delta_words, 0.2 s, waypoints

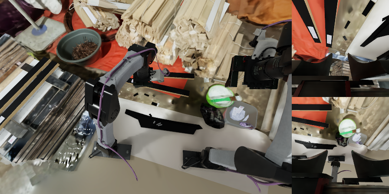R 333 434 237, 5 89 45, 99 0 -11, 87. L -79 622 372, -3 100 7, -2 7 -100, 55. Camera 749, -5 91 41, 100 5 0

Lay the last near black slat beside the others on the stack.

R right 0 tipaway 0 L right 72 down 40 away 21 tipnear 3 cw 9 tipright 1 open 1
